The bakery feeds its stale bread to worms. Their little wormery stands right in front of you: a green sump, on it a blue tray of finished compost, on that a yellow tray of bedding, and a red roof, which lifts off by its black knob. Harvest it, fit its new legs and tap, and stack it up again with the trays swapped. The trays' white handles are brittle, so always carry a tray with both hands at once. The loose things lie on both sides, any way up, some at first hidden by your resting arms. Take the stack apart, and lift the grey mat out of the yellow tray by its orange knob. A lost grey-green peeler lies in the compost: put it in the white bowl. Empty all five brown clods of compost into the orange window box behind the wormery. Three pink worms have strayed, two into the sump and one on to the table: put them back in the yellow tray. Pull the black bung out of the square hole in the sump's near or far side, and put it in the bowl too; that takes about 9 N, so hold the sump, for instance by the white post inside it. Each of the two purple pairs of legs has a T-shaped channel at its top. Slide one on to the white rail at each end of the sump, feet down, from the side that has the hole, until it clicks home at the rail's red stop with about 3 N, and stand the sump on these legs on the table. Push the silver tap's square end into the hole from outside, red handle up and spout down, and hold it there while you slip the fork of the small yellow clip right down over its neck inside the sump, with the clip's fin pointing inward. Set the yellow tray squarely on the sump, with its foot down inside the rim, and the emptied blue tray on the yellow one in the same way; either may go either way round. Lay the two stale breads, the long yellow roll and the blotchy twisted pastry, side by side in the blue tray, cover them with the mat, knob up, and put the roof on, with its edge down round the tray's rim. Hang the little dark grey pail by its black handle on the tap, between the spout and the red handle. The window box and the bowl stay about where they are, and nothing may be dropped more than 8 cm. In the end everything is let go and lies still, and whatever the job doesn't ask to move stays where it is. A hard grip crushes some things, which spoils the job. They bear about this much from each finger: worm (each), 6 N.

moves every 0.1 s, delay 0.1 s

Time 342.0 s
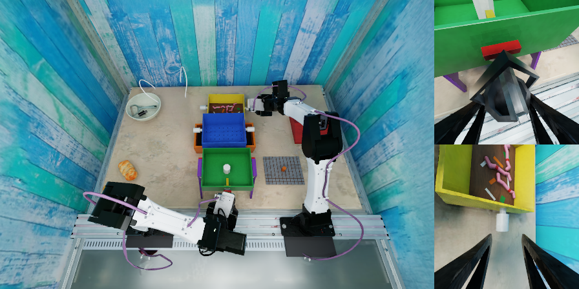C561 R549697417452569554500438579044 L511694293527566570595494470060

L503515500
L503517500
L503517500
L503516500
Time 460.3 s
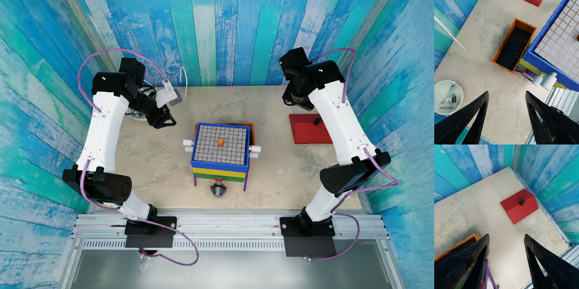C561 R582639373540580546580495440051 L463642358545586525548501412059

R528537522504524495500
R525534520504522496500
R526536522504523496500
R527538521505525496500
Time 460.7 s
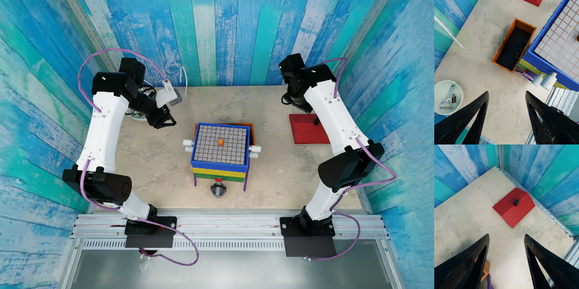C561 R588648377548579539568495427051 L463642358545586525548501412059

R526536518504523495500
R526540517503524495500
R527541517503525495500
R526537514503523495500
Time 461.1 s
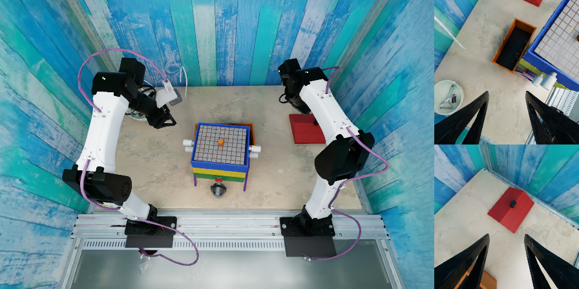C561 R594658382555577531552497415051 L463642358545586525548501412059

R527538514503523494500
R528538514504524494500
R525533513504522494500
R527535514504523494500
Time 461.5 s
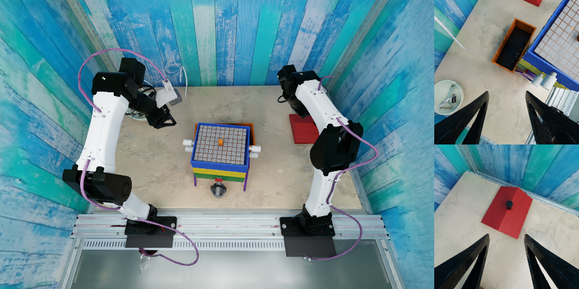C561 R600670385561577519534497406051 L463642358545586525548501412059

R527535514504524494500
R525530512504522494500
R526531507502521493500
R524528501499519493500
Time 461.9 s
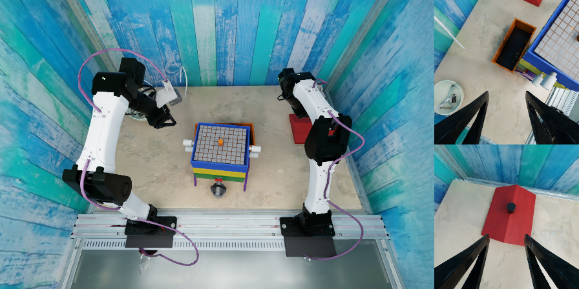C561 R605679391564576513516503401051 L463642358545586525548501412059

R523525499498517493500
R521521496496514493500
R520519492495510494500
R518517490494507494500
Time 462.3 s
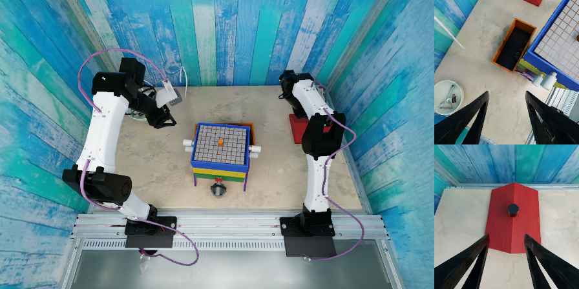C561 R609684394566575508504507400051 L463642358545586525548501412059

R518516490494505494500
R517518491493504494500
R515518493494503494500
R515516495495503494500
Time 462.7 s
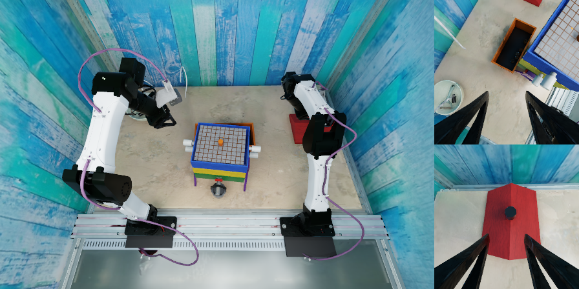C561 R611685393566575506501506400051 L463642358545586525548501412059

R515518494495502494500
R515516494495502494500
R514514494494502494500
R512508496495501494500
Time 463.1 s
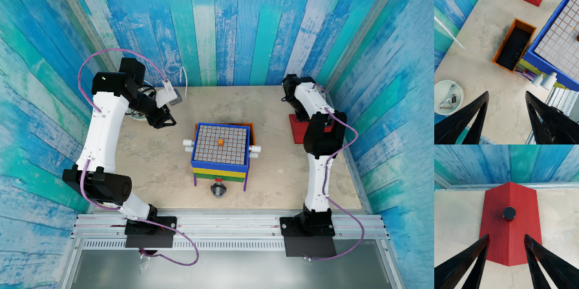C561 R612688392566575504500506400051 L463642358545586525548501412059

R510507496495501494500
R510507496495501494500
R510507496495501494500
R510507496495501494500
R508507496495501495500
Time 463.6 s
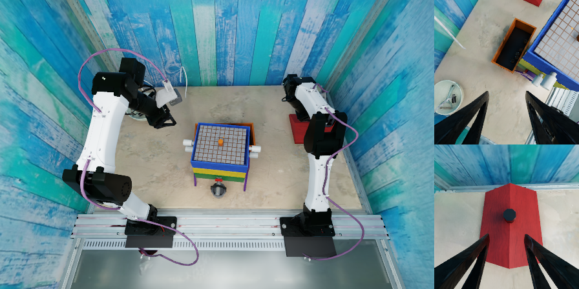C561 R613688392567574504500506400051 L463642358545586525548501412059

R506508496495501496500
R503505496496500498500
R501500497
R500497497
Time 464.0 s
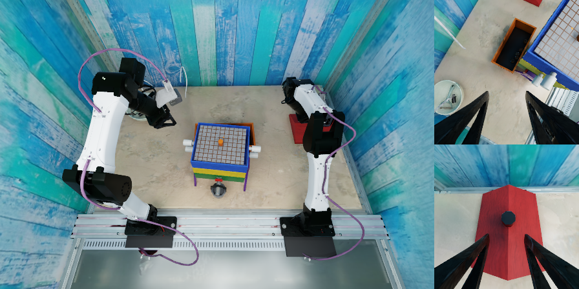C561 R615691392570571502500502400051 L463642358545586525548501412059

R500497497
R500497498
R500497499
R499497500
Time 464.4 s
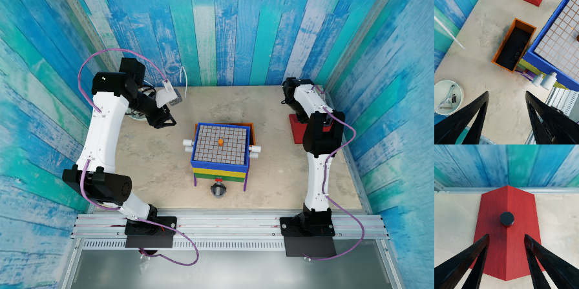C561 R615691391570571500500501400051 L463642358545586525548501412059

R499498500
hold
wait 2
R507504500
R513508500500501501500
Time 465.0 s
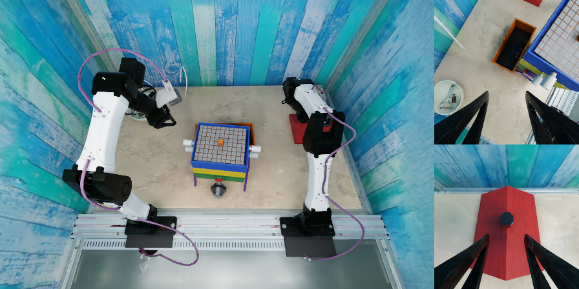C561 R615690391570571500500501400051 L463642358545586525548501412059

R517511500
R516511503
R510513504
R506512506503500501500
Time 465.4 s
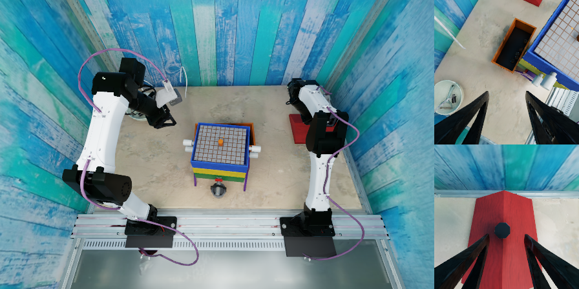C561 R621692390570571497498498400051 L463642358545586525548501412059

R504512506503500501500
R505511507504500501500
R505512506503500501500
R505513505
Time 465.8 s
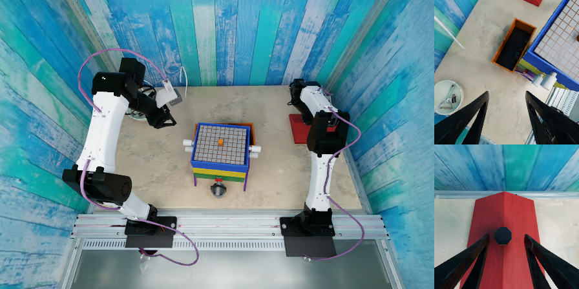C561 R623694390570571497498498400051 L463642358545586525548501412059

R505513505
R503513504
R501511504
R499509505503500501500
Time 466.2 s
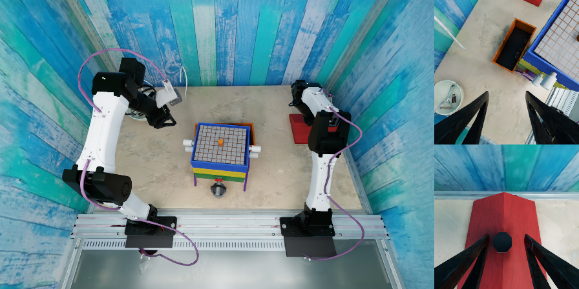C561 R624695390570571497498498400051 L463642358545586525548501412059

R499508505503500501500
R499508505
R498508505
R499507504
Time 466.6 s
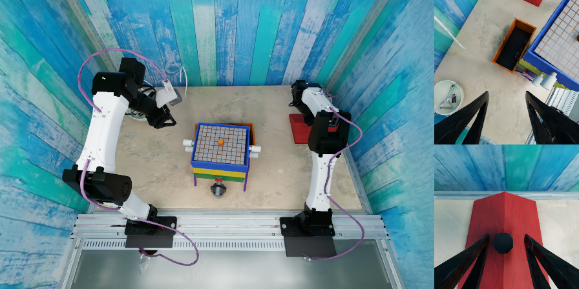C561 R624696391570571498498499400051 L463642358545586525548501412059

R499505502
R499504501
R498503501
R499502500
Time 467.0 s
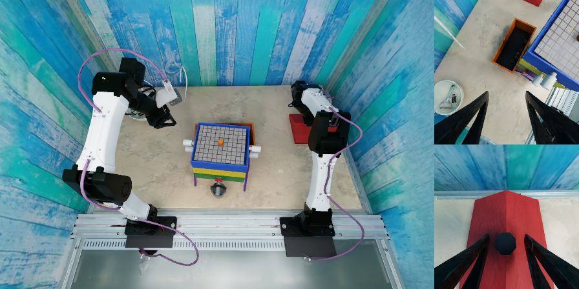C561 R624697391570572499498501400051 L463642358545586525548501412059

hold
hold
R499501500500500500460
R499501500500500500460
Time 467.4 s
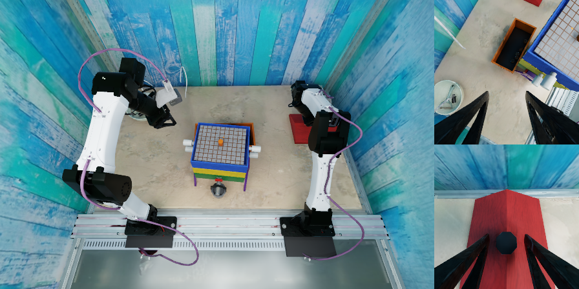C561 R624697391569572499498501400033 L463642358545586525548501412059

R500501499500500500467
R500501499499500500477
R500501499499500500477
R500500499500500500477
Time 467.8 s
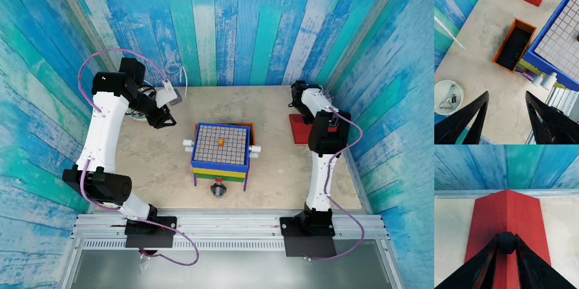C561 R624697391569572499498501400024 L463642358545586525548501412059

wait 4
R500497499
R500494499
R500483499
R500471499
R494459496500492500490
R488448494500485499490
R483438490500478498490
R479425494504473498490
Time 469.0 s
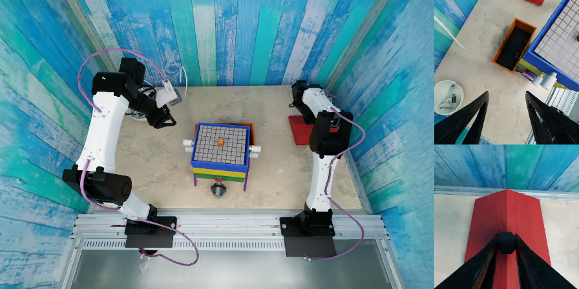C561 R623693387567574499506493400024 L463642358545586525548501412059

R475420501508470498490
R474422504509469498490
R475427504509469498490
R475431503508469498490
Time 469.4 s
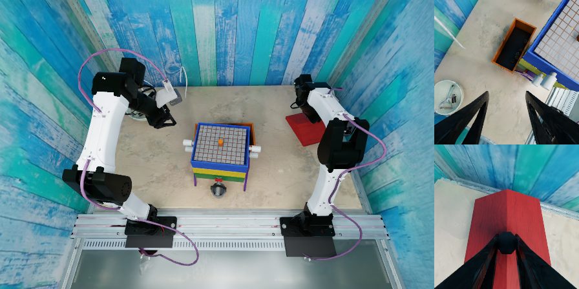C561 R616676384564575519534495406024 L463642358545586525548501412059

R474431502508469498490
R473429501508468498490
R473428501509468498490
R472428499509468499490
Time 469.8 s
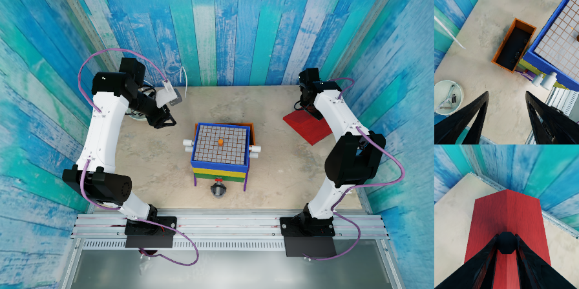C561 R609662382555576535559495420024 L463642358545586525548501412059

R472429499509468499490
R470429498509468499490
R469426496509468500490
R468422494510468500490
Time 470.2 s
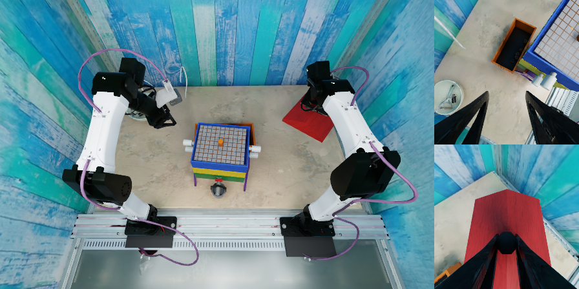C561 R603651380541577548580495440024 L463642358545586525548501412059

R475433494511476500490
R473435490510476500490
R470436488509474501490
R463432486509470501490
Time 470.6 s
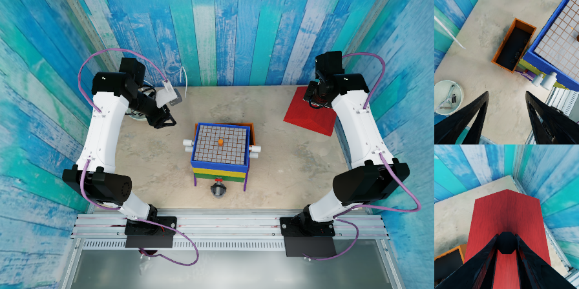C561 R597640379529578556591496459024 L463642358545586525548501412059

R458431483511468502490
R461443482510472501490
R467454483509478502490
R474460485510483502490
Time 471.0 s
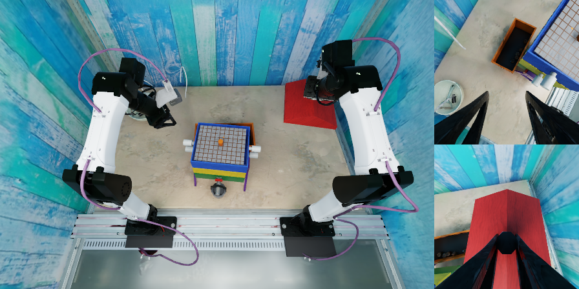C561 R588631376513579561598497482024 L463642358545586525548501412059

R479461488511487502490
R481460490513489502490
R482458490513490503490
R483457491514490503490
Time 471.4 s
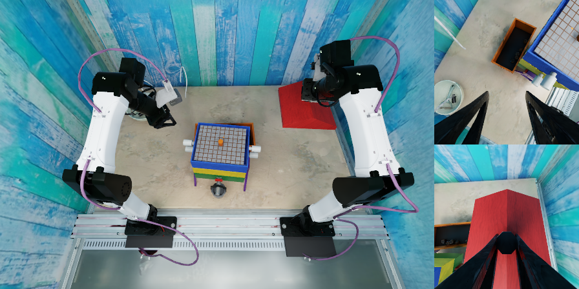C561 R584631374507580559600497491024 L463642358545586525548501412059

R483456491514490503490
R484457492515492503490
R487458493515493503490
R490458494515495503490
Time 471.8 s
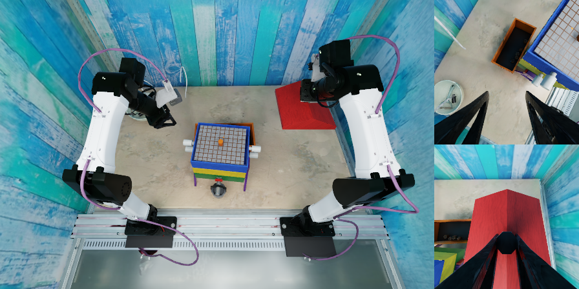C561 R582630373505580559600497496024 L463642358545586525548501412059

R491460495514496503490
R492461495514496503490
R492461496514496503490
R493464496513497503490
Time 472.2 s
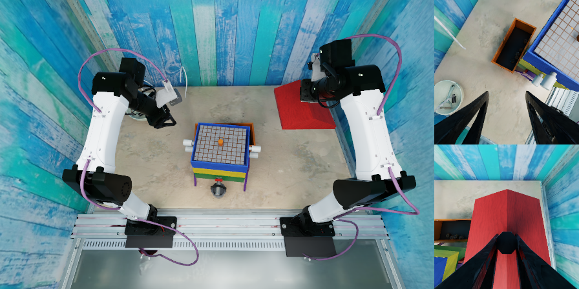C561 R581627372503578562600498498024 L463642358545586525548501412059

R495472499510498502490
R497486503506499501490
R498498507
R499504508
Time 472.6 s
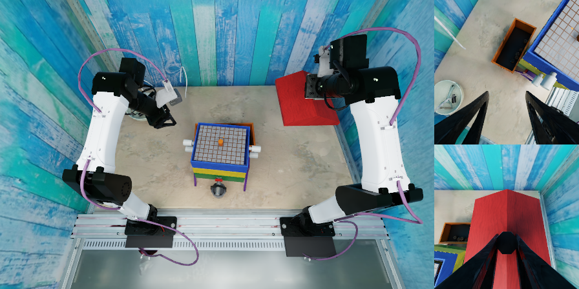C561 R580619370501572569600500499024 L463642358545586525548501412059

R499505507
R499505506
R499506505
R500507504
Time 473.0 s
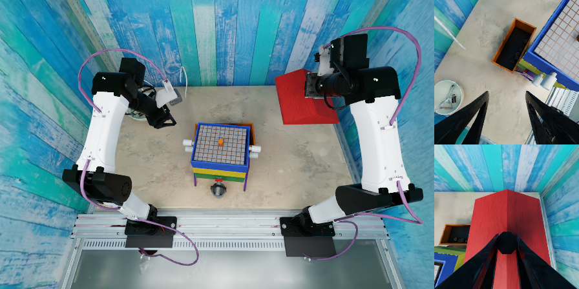C561 R580618370500571570600500499024 L463642358545586525548501412059

R500508503
R500507503
R500505502
R500502500
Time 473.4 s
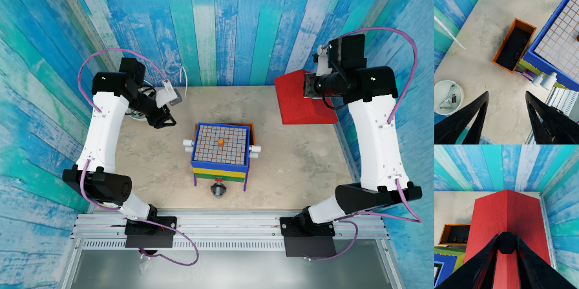C561 R579620372500572569600500499024 L463642358545586525548501412059

hold
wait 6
R487498492500492500490
R473496486500484500490
R473495485500484500490
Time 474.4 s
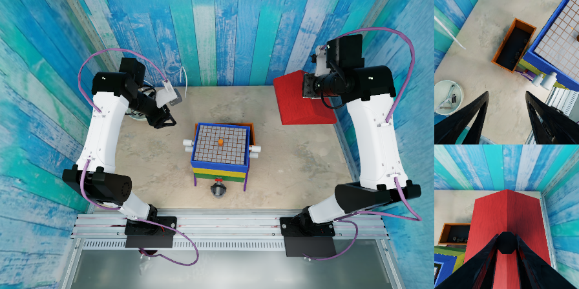C561 R577621371497573568600500504024 L463642358545586525548501412059

R469493480501481501490
R468492475501479500490
R474493476501482500490
R470493475501480500490
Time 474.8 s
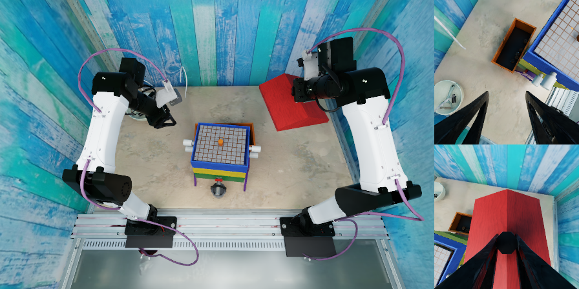C561 R566620368484573567597500524024 L463642358545586525548501412059

R468496473501479500490
R473497477500482500490
R469497475500480500490
R468496475501478501490
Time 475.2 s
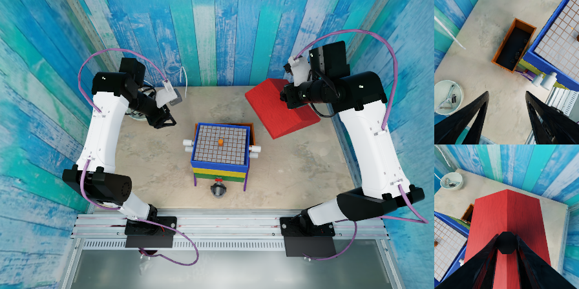C561 R556620363472573563591500541024 L463642358545586525548501412059

R474496477500482500490
R471497475500480501490
R468496473501478501490
R473496476500481501490
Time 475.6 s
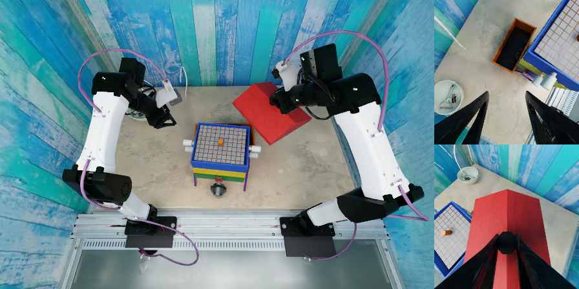C561 R546620358460573556582500557024 L463642358545586525548501412059

R470498474500479501490
R469500474500478500490
R474500478500481500490
R470503477499479500490
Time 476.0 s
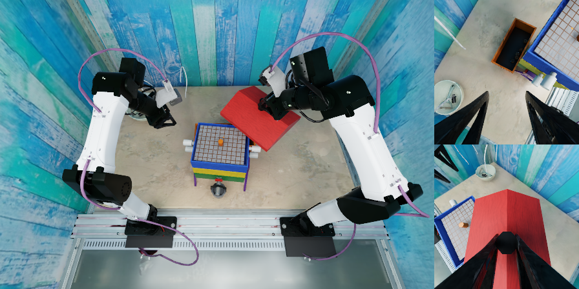C561 R536620352449572548568500573024 L463642358545586525548501412059

R467505477498478500490
R472505481498481500490
R468507480498479500490
R466507480498478500490
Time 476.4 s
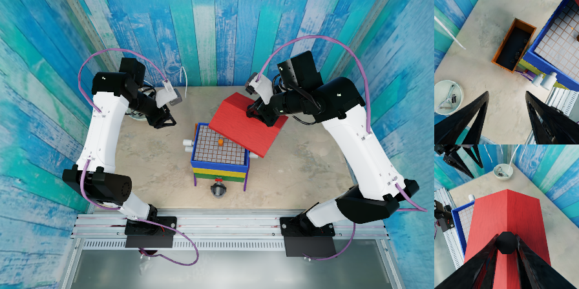C561 R527621347442572538554499584024 L463642358545586525548501412059

R471504482499481500490
R468503480499479501490
R467501480499478502490
R472498482499481502490
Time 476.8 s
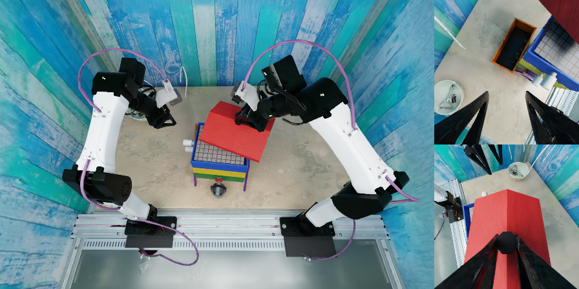C561 R517624342437573526537499593024 L463642358545586525548501412059

R472499481499481502490
R476501482499482501490
R478501482498483501490
R482500484498485501490
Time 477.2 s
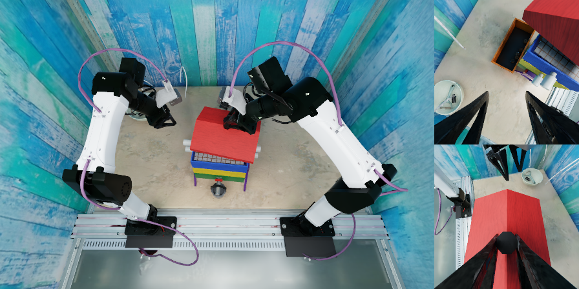C561 R508625339432572516521498598024 L463642358545586525548501412059

R491505487497490500490
R497508489497493500490
R500510490496495500490
R500511491496496500490
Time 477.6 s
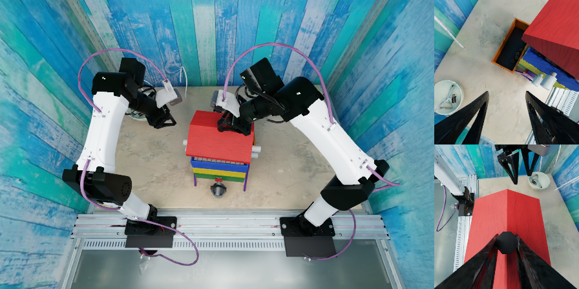C561 R506628338433573511515499599024 L463642358545586525548501412059

R500504492498497502490
R500498493500497504490
R500495492501497504490
R502496492501498504490
